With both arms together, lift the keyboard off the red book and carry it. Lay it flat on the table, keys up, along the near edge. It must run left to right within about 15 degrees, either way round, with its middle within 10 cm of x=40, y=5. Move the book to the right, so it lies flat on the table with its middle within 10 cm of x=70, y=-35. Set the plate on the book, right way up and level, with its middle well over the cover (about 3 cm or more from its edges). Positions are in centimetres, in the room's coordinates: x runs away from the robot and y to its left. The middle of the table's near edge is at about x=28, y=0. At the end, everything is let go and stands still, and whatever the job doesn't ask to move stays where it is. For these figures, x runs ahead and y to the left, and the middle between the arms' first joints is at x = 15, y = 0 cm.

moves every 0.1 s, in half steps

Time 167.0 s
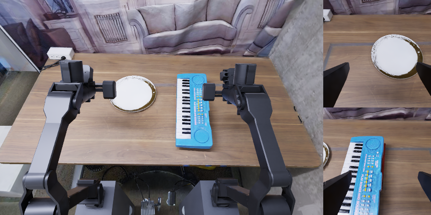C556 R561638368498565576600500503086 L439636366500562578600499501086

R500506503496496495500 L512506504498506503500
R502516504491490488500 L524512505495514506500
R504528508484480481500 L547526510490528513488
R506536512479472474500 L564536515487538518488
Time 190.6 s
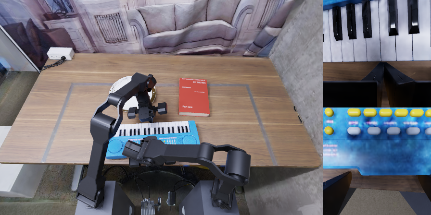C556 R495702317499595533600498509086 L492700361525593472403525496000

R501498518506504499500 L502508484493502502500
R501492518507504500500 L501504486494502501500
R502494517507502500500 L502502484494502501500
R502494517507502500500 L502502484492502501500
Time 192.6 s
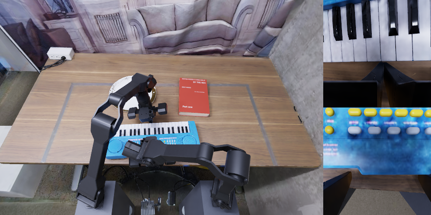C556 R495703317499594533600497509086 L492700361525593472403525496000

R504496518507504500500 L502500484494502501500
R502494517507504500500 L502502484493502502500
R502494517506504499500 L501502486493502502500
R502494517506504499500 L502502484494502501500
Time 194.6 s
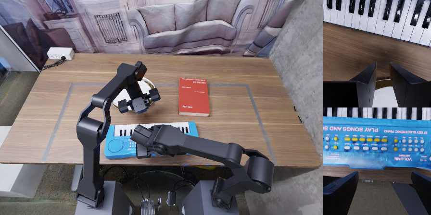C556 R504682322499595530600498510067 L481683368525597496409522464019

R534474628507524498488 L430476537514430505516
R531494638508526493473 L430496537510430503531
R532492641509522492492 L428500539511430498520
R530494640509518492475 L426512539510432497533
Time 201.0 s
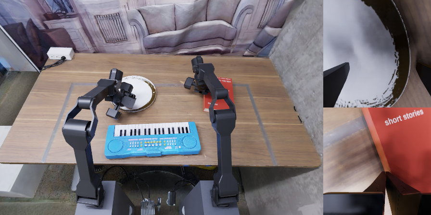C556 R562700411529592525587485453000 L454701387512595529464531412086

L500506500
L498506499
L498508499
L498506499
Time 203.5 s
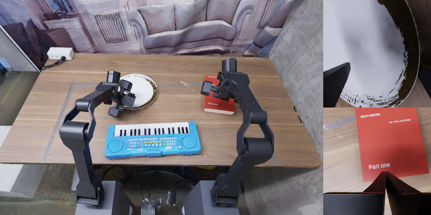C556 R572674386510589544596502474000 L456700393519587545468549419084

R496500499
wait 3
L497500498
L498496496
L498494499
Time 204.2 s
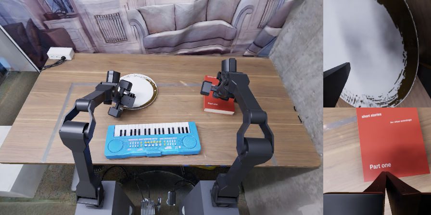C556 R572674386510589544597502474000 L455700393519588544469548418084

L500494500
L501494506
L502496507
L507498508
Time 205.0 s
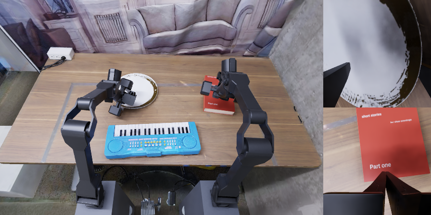C556 R572674386510589544597502474000 L456699395518588544468548418084

L506498509
L503498510
L504496511
L503498510
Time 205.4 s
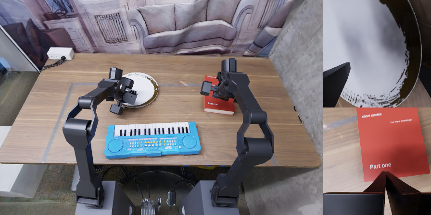C556 R572674386510589544597502474000 L457699397518588544468548418084

L502498507
L504498508
L503498510
L504496511
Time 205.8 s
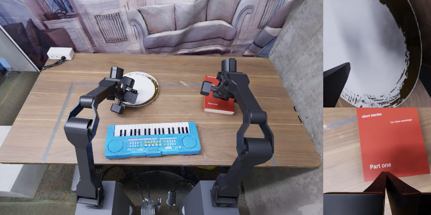C556 R572674386510589544597502474000 L458699398518588544468548418084

L504498508
L503498510
L502498511
L504498508
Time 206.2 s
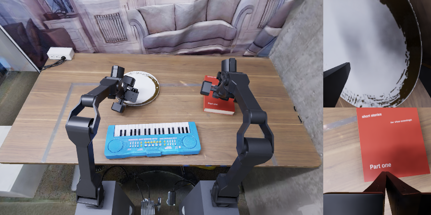C556 R572674386510589544597503474000 L459699400518588544468548418084

L504498508
L504500508
L503498510
L503498510
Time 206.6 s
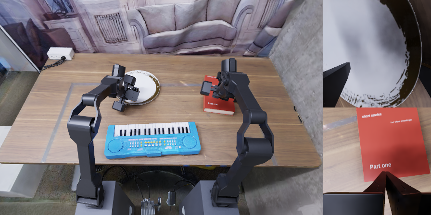C556 R572674386510589544597503474000 L459699401518588544468548418084

L503498510
L503498510
L504500508
L504498508
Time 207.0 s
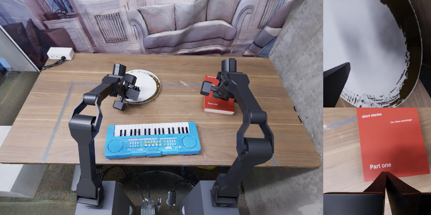C556 R572674386510589544597503474000 L460699403518588544468548418084

L503496510
L503496510
L503498510
L503498510
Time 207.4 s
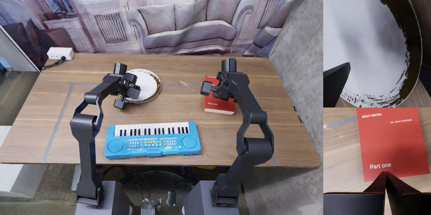C556 R572674386510589544597503474000 L461699405518588544468548418084

L503498510
L502494504
L503490502502502501500
L500496500
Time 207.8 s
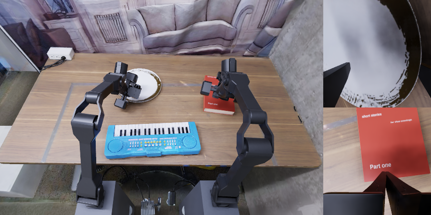C556 R572674386510589544597503474000 L461699405518588544468547418084

L498492499
L496494495503500500500
L498492493
L496494492504500498500
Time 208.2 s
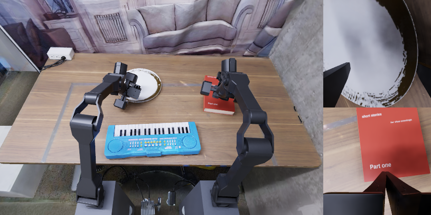C556 R572674386510589544597503474000 L461698404518587545468549419084

L498494493
L496494495504502498500
L496494495504500498500
L496492495507500498500
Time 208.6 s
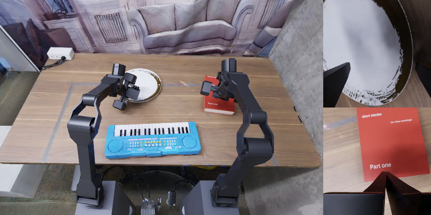C556 R572674386510589544597503474000 L460697403519586547468551420084

L496492495507500498500
L498494496505500496500
L498494496508500496500
L498490496511500496500
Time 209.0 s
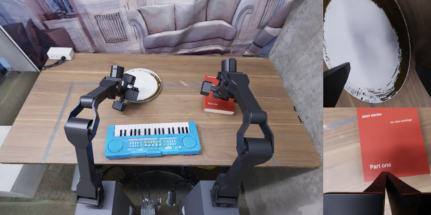C556 R572674386510589544597503474000 L460696402521583552469556423084

L496490495514500495500
L498490496514500495500
L498492496511500496500
L500492497513500492500
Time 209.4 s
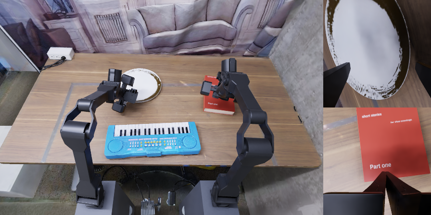C556 R572674386510589544597503474000 L460694401524578558471563428084

L498492496519500492500
L498492496518500493500
L498492496518500493500
L498492496522500491500
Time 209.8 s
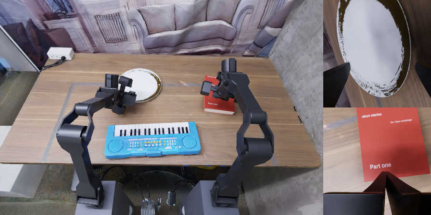C556 R572674386510589544597503474000 L459693400528568568475573437084

L496494495519500492500
L496496495519500492500
L498496496522500491500
L498496496515500494500
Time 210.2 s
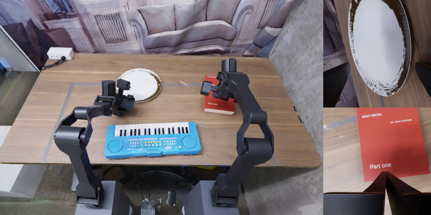C556 R572674386510589544597503474000 L459693400531557576479582447084

L497500498507500498500
hold
hold
hold
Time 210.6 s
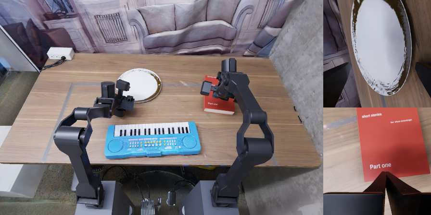C556 R572674386510589544597502474000 L459693399532555577480583449084

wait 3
L504498498
L506496495501500498500
L508498493
L504500495
L500500500
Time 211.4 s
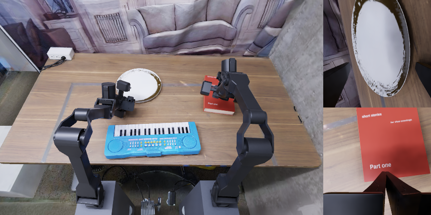C556 R572674386510589544597502474000 L460692398532555577480584449084

L499504502
L500506500
L500506500
L500508500
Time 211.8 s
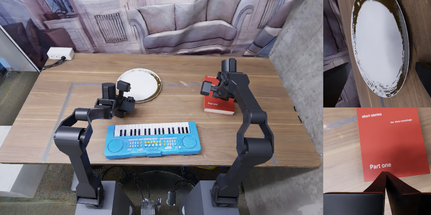C556 R572674386510589544597502474000 L460693398532555577480584449084

L500508500
L500506500
L500506500
L500508500
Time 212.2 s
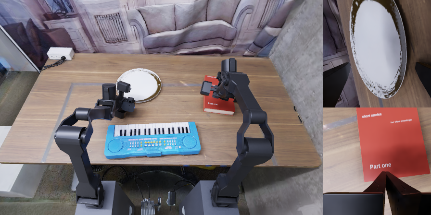C556 R572674386510589544597502474000 L460695398532555577480584449084

L500506500
L500508500
L498508499
L500506500
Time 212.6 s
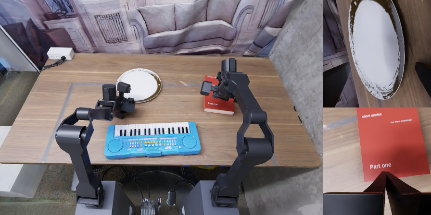C556 R572674386510589544597502474000 L460695398532554578480584449084

L497506500
L498508499
L500500500
L500500500
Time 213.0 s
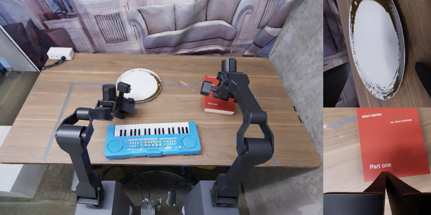C556 R572674386510589544597502474000 L460695399532554578480584450084

hold
hold
hold
R508498489503498500500 L504502508
R514490478506494502500 L506500515
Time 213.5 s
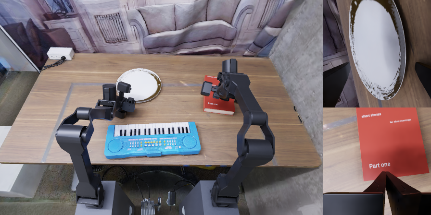C556 R572673385509589545597503475000 L460695399532554578480584449084

R530484457512490501500 L509496522
R540478440519486502500 L511498526
R551474421524482498500 L511500526
R561468411529482494500 L508502523502500501500
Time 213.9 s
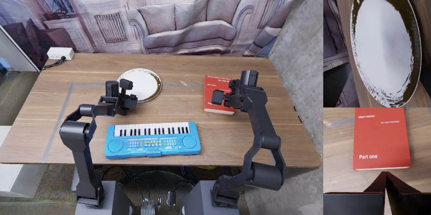C556 R581668372503581558599506485000 L462695404532554578480584449084

R557472417530486490500 L505498514
R548476429526490489500 L501500506
R531484451519494492500 L499500502500500500460
R524488465512498491500 L499498502500500500460
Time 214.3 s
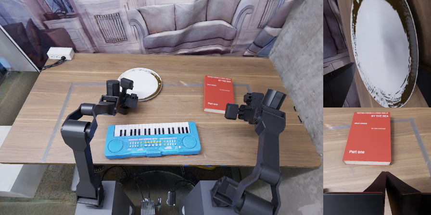C556 R590663360504571571600502492000 L462696405532554578480584450060

R509496484505498496500 L500498500500500500460
R504498495 L500500500500500500460
L500500500500500500472
L500500500500500500485
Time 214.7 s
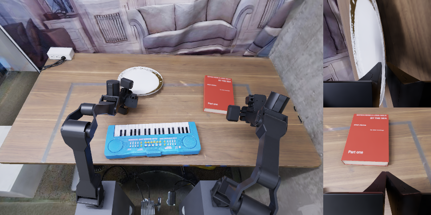C556 R591663358504569572600502492000 L462696405532554578480584450003

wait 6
L500494500
L500494500503500500497
L500490500
L499488502504500498497
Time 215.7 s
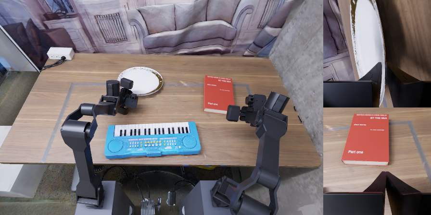C556 R591663358504569572600502492000 L463695405532554578480584450003

L499486502
L502482501504500498497
L500480503506498499497
L502480501507498498497
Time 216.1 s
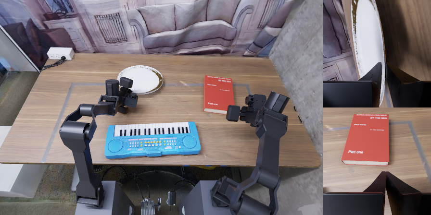C556 R591663358504569572600502492000 L463693405532551579481586452003

L500478500507500498497
L497474500508500496497
L502468501508500496497
L500466503508500496497
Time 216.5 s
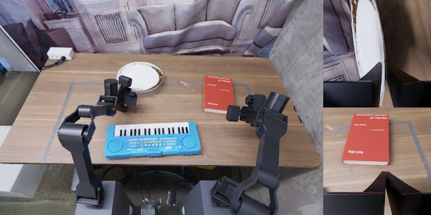C556 R591663358504569572600502492000 L463688405533547582483588456003

L499464502511500496497
L502464501511500496497
L499464502510500497497
L500468500508500496497
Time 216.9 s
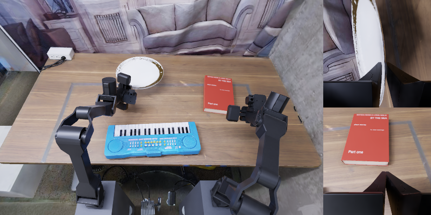C556 R591663358504569572600502492000 L463682406535541584485591462003

L502474501507500498497
L499478502507500498497
L500482500
L500488500
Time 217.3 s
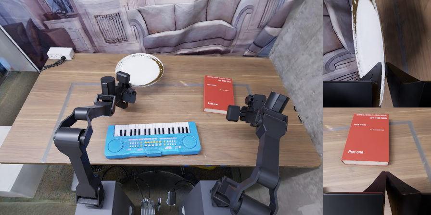C556 R591663358504569572600502492000 L463679406535538586486593465003

L499492502
L502494501
L499492502
L502492501
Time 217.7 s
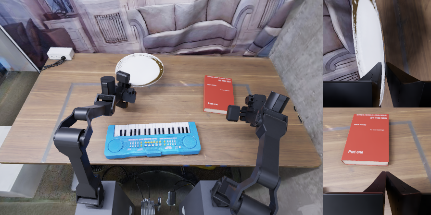C556 R591663358504569572600502492000 L463678406535538586486593465003

hold
hold
hold
L512500501500502500497
L524500505500504500497
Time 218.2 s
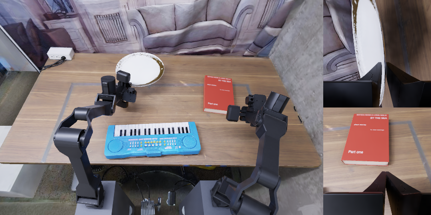C556 R591663358504569572600502492000 L464678406536537586486593465003

L537500508500508500497
L547502507500510500497
L566500509499514502497
L580500510499518502497
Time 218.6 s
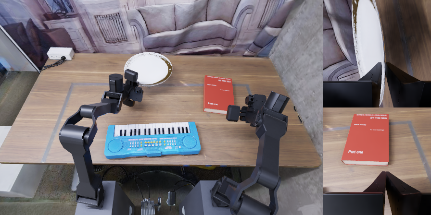C556 R591663358504569572600502492000 L475678408542537582484593466003

L600498510497522500497
L610500510497524500497
L627500507499526502497
L632502504499528502497
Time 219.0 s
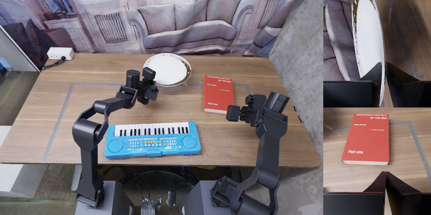C556 R591663358504569572600502492000 L498678410556539574478592468003

L637506497498528503497
L638504493498528503497
L634506485498526503497
L633506479498526503497
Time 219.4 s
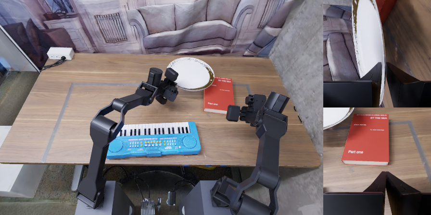C556 R591663358504569572600502492000 L525679408567541561470591471003

L625508473499526502497
L616512469498524503497
L597510470498520503497
L584508471499516502497
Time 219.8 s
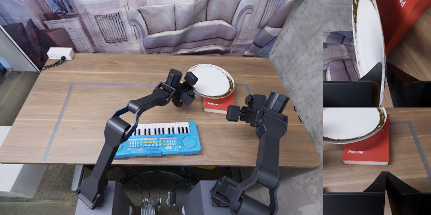C556 R591663358504569572600502492000 L547681402575543549464590475003

L564506478499514502497
L554508481499512502497
L538504486499508502497
L528506489
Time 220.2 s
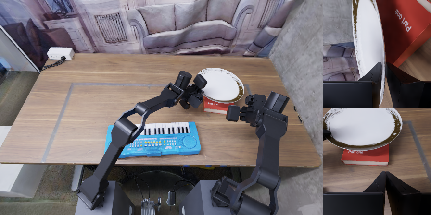C556 R591663358504569572600502492000 L557682399578544544462590477003

L514502495
hold
hold
hold
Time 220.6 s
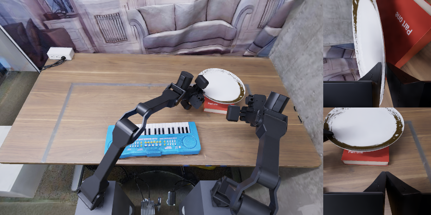C556 R591663358504569572600502492000 L558682399578544544462590477003

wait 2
L502512497499502502497
L501526496496502505497
L503534492496502505497
L506536492496502505497
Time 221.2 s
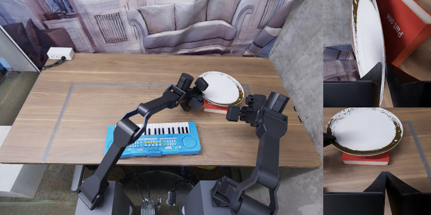C556 R591663358504569572600502492000 L558687398578547542460588475003

L506536492498502506497
L503532492498500506497
L502518494498500503524
L500510497498500503524
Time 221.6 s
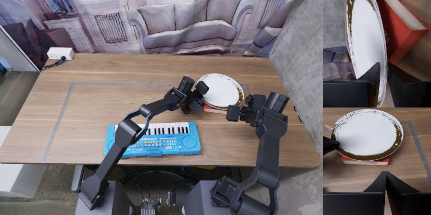C556 R591663358504569572600502492000 L559692396576550541457587475018

L500502500499500502520
hold
hold
hold
L489502494
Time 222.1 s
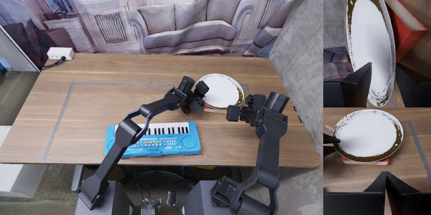C556 R591663358504569572600502492000 L559692396576550541456586474028

L476498489
L469486482
L466472482499500502500
L474442485496500509509
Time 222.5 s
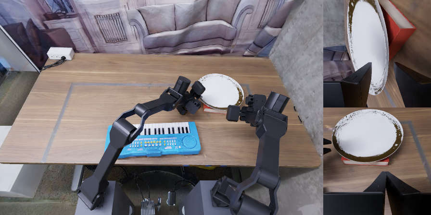C556 R591663358504569572600502492000 L553688393575552540455586474030

L480416487493500512509
L484408491493500512509
L486416492494500511500
L488444493496502509500
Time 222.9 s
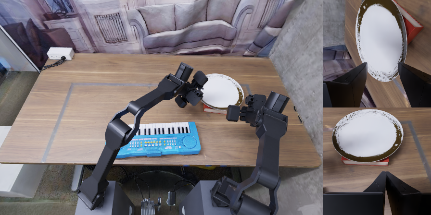C556 R591663358504569572600502492000 L550672392571560538448580470039

L492462494495502506500
L497484498
L500494500
hold
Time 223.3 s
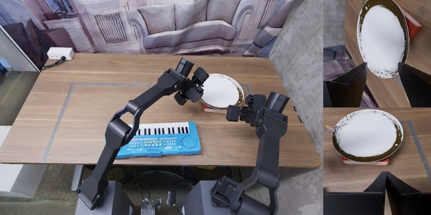C556 R591663358504569572600502492000 L549668392570562537446579469039

hold
hold
hold
hold
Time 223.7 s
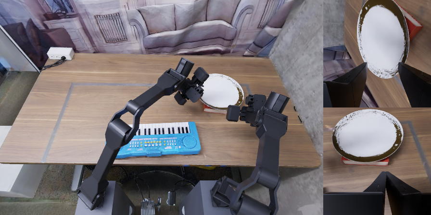C556 R591663358504569572600502492000 L549668392570562537446579469039

hold
hold
hold
hold
